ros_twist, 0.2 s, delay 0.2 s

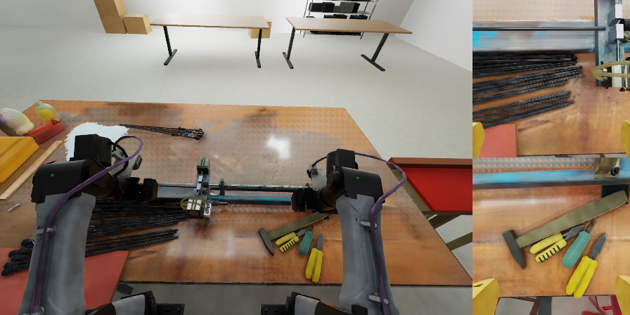R 261 -274 272, 35 1 -94, -2 -100 -2, 81. L 273 265 319, 49 -2 -87, -2 -100 2, 93. Camera -48 -24 799, 70 -2 -72, 0 -100 3

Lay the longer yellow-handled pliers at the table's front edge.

right_twist: {linear: {x: -0.071, y: -0.036, z: -0.104}, angular: {x: 0.07, y: 0.33, z: -0.37}}
right_gripper: {position: 0.080}
left_twist: {linear: {x: 0.000, y: 0.000, z: 0.000}, angular: {x: 0.00, y: 0.00, z: 0.00}}
left_gripper: {position: 0.093}
